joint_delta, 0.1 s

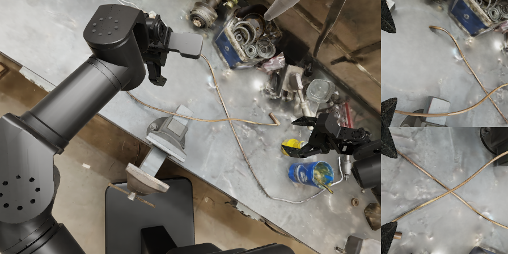R joints 92 -85 -100 -128 -44 60 53, 370 -376 191, 20 29 -93, 84 -55 1, 94. L joints 77 149 81 -73 36 21 -65, 589 63 232, 7 -46 -89, -96 20 -18, 95. Camera 311 219 905, 12 -31 -94, -4 -95 30

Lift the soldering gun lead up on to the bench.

R491512494498483502501499 L499500502499502501501499
